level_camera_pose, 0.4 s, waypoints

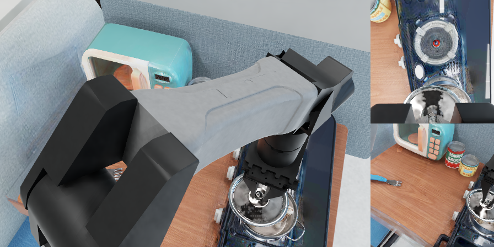R 119 536 248, 6 99 13, 91 1 -42, 12. Camera 649, 0 81 59, 100 0 0
R530634312506599513591501458012

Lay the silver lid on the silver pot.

R532636311506599514591501459000
